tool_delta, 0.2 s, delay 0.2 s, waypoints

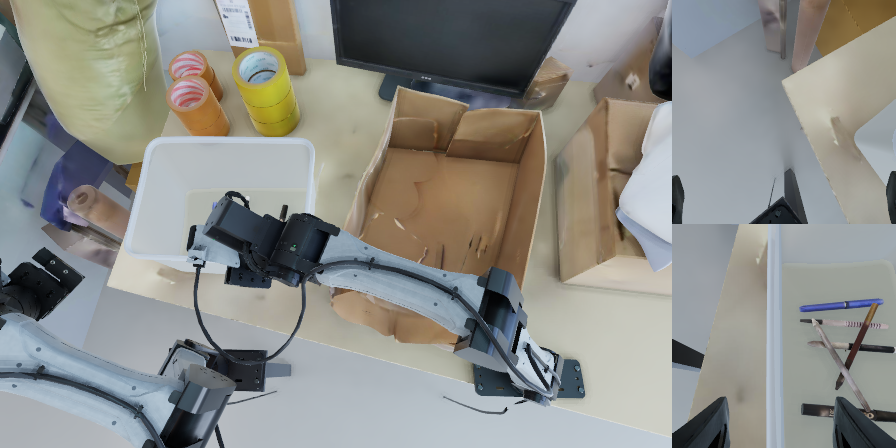R -223 655 186, -61 78 14, 8 -12 99, 52. L -485 560 106, -40 86 32, 62 0 78, 98. Camera 852, -7 93 35, 100 7 0

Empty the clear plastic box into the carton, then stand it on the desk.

R492499524500500502499 L500500500500500500500
